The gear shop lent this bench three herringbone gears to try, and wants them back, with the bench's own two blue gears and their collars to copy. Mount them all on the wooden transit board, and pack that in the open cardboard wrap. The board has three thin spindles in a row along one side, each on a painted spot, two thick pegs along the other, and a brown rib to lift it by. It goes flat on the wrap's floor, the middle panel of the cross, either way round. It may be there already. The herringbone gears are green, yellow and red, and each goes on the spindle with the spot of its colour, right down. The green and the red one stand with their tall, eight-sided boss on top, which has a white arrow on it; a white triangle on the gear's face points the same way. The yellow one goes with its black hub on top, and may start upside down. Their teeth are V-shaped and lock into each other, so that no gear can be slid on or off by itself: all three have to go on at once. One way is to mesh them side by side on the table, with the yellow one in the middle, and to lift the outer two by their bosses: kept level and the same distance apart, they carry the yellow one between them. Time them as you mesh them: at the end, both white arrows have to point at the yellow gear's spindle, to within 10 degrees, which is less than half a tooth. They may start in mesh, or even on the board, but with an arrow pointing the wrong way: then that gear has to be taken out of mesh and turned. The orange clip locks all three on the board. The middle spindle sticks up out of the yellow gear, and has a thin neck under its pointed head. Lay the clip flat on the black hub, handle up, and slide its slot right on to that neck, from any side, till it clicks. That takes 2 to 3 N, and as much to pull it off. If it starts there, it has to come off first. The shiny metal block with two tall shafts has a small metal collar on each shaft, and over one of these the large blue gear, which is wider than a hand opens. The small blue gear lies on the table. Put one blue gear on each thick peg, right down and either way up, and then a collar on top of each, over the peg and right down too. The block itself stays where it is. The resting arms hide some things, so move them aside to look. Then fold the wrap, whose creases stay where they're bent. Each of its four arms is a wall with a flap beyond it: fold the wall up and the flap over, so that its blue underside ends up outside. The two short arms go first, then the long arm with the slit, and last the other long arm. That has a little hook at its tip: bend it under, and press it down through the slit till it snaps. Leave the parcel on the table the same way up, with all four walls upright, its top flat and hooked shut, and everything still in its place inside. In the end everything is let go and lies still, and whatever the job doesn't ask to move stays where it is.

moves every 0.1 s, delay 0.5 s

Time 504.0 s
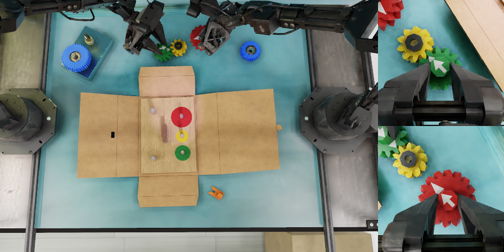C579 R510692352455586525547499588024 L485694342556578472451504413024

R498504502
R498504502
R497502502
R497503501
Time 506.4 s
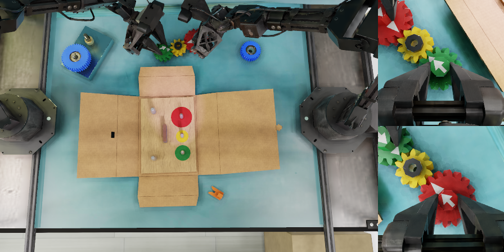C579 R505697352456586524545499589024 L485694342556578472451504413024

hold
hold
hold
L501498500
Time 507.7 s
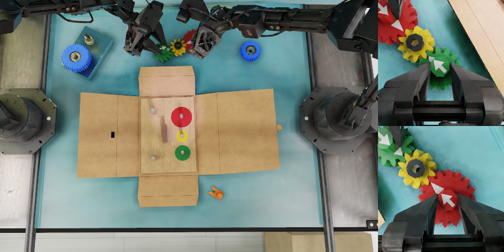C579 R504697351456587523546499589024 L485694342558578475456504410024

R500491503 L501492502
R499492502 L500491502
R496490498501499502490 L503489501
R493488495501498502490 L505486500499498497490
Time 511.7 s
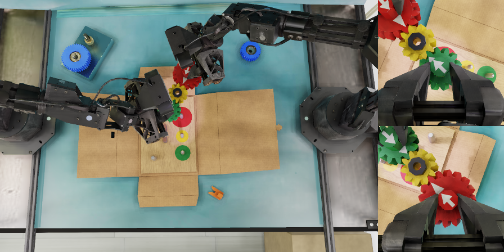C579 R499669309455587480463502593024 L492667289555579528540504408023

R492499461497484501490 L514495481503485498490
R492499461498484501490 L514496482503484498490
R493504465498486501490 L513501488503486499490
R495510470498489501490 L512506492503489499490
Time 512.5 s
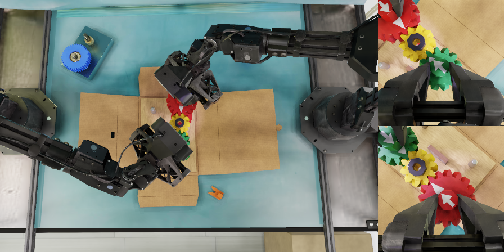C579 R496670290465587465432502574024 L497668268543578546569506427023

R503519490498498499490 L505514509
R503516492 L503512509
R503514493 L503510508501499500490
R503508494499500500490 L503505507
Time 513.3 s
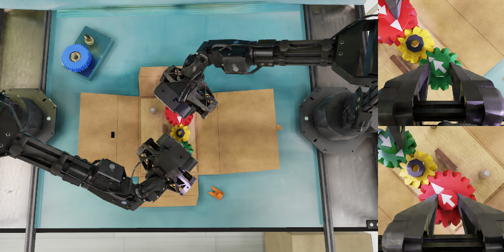C579 R494680285467586462427502568024 L498677264540577550574505433023

R503499504 L502497502
R503499503 L503496503
R503499503500501501490 L503496504500500498490
R503499502 L503497504
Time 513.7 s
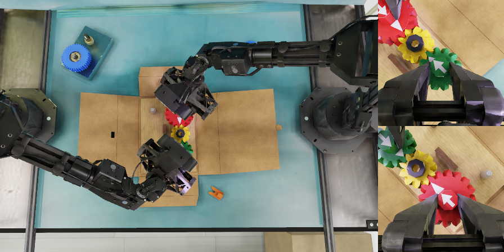C579 R494681285467586462427501568024 L498679264539577549574505433023

R503499502 L503495504
R503499501 L504494504
R503499502 L503496503
R502498502 L503497504
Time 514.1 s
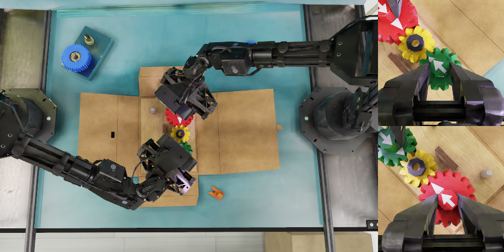C579 R495681285467587463426501568024 L498679264539578549574505433023

R501497501 L503497504
R501498502 L502497503
R502497502 L502497503
R501497501 L501497503
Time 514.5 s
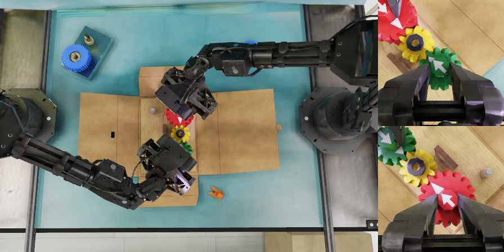C579 R495682286467587463427501568024 L498680264540578549574505433023

R501498501 L501498504
R500498501 L501497503
L500498501
L500498500
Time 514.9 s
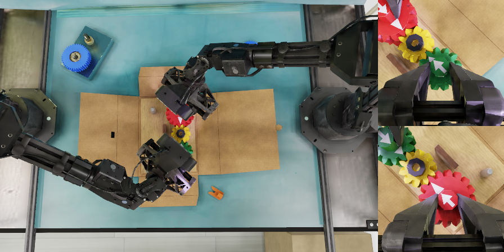C579 R495682286467587463427501568024 L498679264540577549574504433023

L500497500
hold
hold
hold
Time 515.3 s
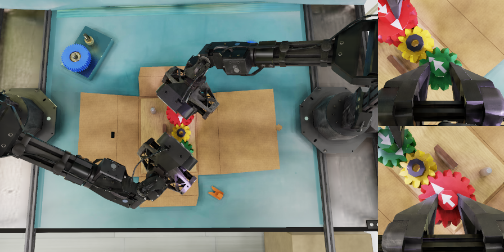C579 R495682286466586463427501568024 L498679265540577549574504433023

hold
hold
L500501500
R500501499 L500502500
R500502500 L500502501
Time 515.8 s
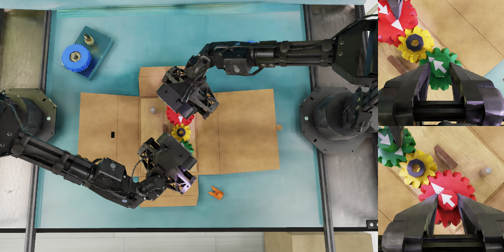C579 R495682286466586463427500568024 L499679265541577549574504433023

R500503500 L500503500
R500504501 L500504500
R500504500 L500504500
R500505500 L500504500500501500490
R500506501 L500505501
R500506500 L500506500
R500507501 L500505501
R500507501 L500505501
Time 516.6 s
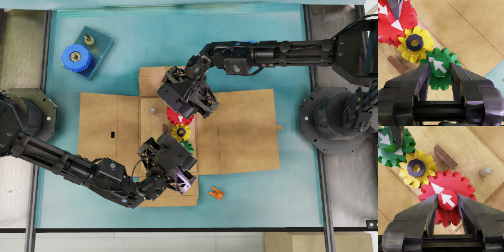C579 R495682286465586463427500568024 L499679265541577549574503433023

R501508500 L499506500
R501509501 L499506500
R501509501 L499507500
R501510501 L499507500
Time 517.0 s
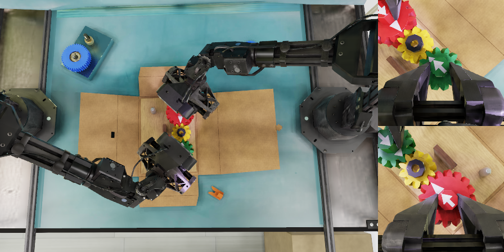C579 R495682286465586463427500568024 L499679265542577549573504432023

R501509501 L500508499
R501510501 L500508499
R501510502 L500509499
R501510501 L499510499
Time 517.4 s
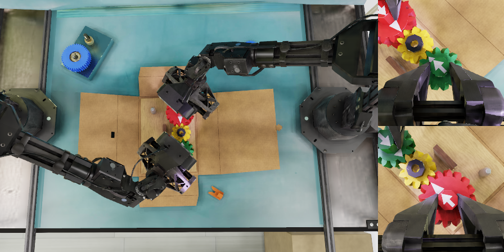C579 R495682286465586463427499568024 L499680265542577549573503432023

R501509501 L499511499
R500509501 L499511499
R500509501 L499512499
R501510502 L499512500
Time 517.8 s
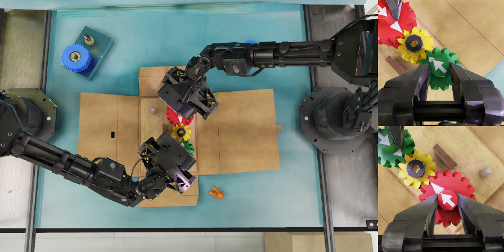C579 R495683286465586463427499568024 L499680265542577549573503432023

R501510501 L499512500
R501509501 L499513500
R501509501 L498513500
R501510501 L498513500
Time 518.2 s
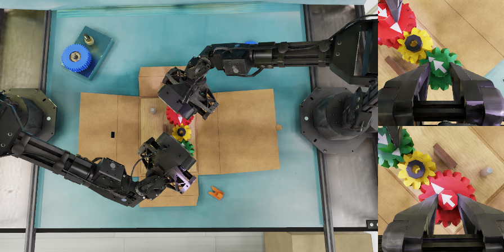C579 R495684286465586463427499568024 L499680265543576548573502432023

R501509501 L498513500
R501510501 L498513500
R501509501 L498513500
R502510501 L499513500
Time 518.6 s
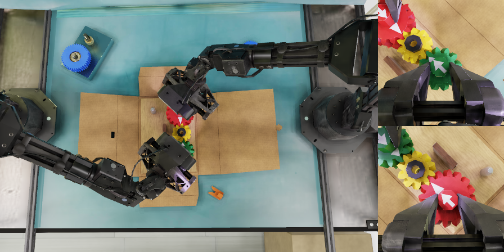C579 R495685286465586463427499568024 L499681265543576548573502432023

R501509501 L499513499
R501510501 L498513500
R501510501 L498513500
R501509501 L499513499
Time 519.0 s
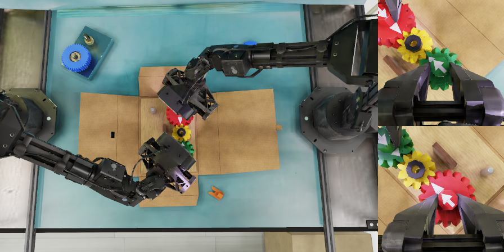C579 R495686286465586463427499568024 L499681265543576548573502432023

R502510501 L499514500
R502511501 L498514500
R502512501 L498515500
R501512501 L499515500
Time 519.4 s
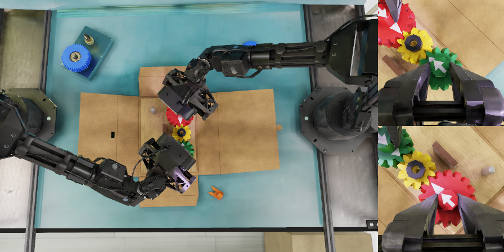C579 R495686286465586463427499568024 L499682265543576548573502432023

R501513501 L499516501
R501513501 L498517500
R500514500 L499518499
R500513500 L499517500
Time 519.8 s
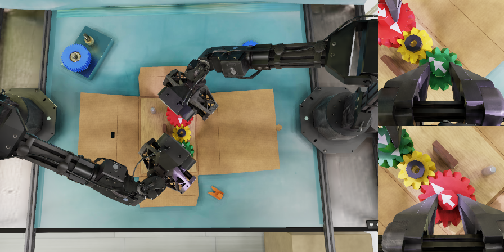C579 R495687286465586463427499568024 L499683265543576548573502432023

R501513500 L499516499
R500512500 L499516500
R501513499 L499516500
R501513499 L498516500
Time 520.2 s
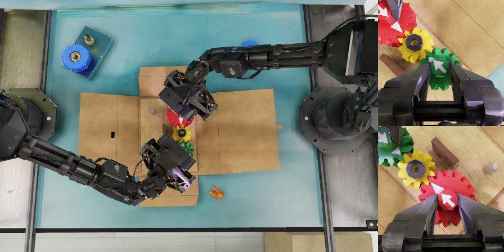C579 R495689286465586463427500568024 L499685265543576549573502432023

R501513499 L498516500
R501511499 L498514499
R502509499 L498512500
R501507500 L498510499
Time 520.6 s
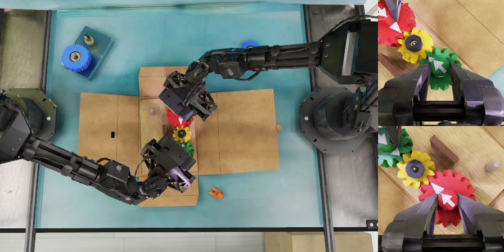C579 R495691287465586463427499568024 L499688265543576549573502432023

R502508499 L498510500
R502507499 L498511500
R501507499 L498511499
R502506499 L499507499
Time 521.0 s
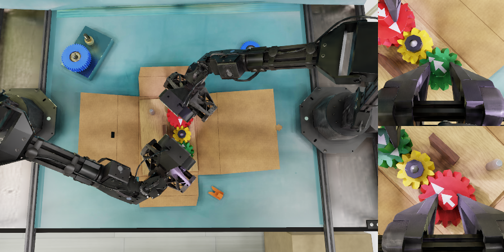C579 R495693287464586463427499569024 L499689265543576549573502432023

R501504499 L499504499
R501502500 L499502499
hold
hold
hold
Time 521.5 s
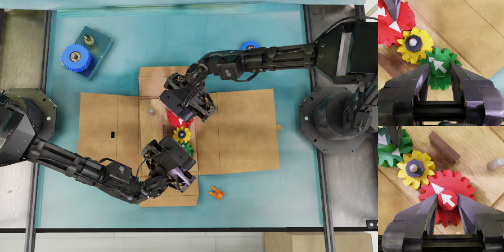C579 R495694287465586463427500569024 L499691265542577549573503432023

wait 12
R500500500
R501500500
L499500500
R502500500
L499499500
R502499500
R503499500 L498500501
R503499500 L498500501
R503499500 L498499501
R503499500 L498499501
R503500500
R503499500
R502499500499500500525 L498499501500500500525
R501499500499500500525 L498499501500499500525
R500499501500500500520 L499498500500500500520
R498499502 L502496499
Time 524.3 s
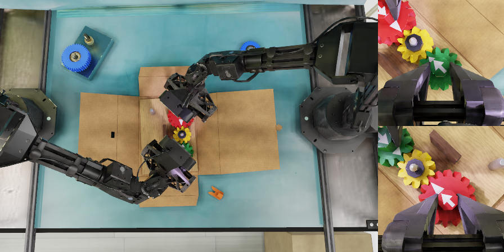C579 R495695287465586463427500568024 L499692265542577549573503432023

R497491502 L503488498
R498483501 L503481499
R497477501 L503475499
R496474501 L504471499
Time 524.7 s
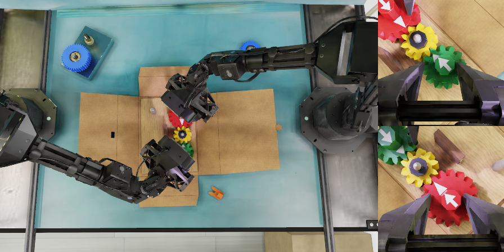C579 R496695286466586462427501568044 L498692265540577549574504433044

R498472506 L501469501499500499500
R502470511501501500500 L499466504
R510479521502501497500 L489473512497500501500
R517489529503501495500 L480482521496500504500
